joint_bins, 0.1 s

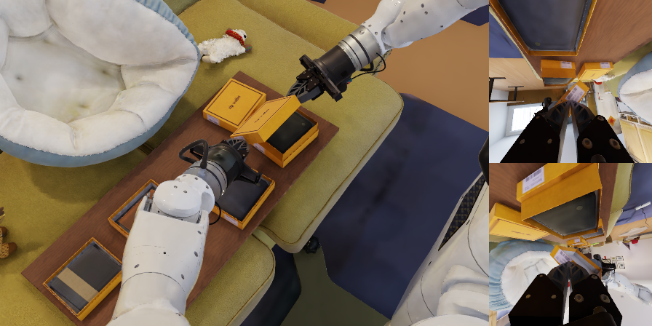R joints 7 -30 -70 -68 -76 39 -59, 456 -271 153, 39 83 -39, -88 47 12, 0. L joints 12 -57 25 -83 113 9 20, 466 -117 155, 19 -88 -44, 98 17 9, 0. Camera 114 362 974, 32 -45 -83, -81 -59 0

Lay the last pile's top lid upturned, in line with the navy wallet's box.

128 129 132 124 131 114 129 0 130 132 126 126 118 124 130 0
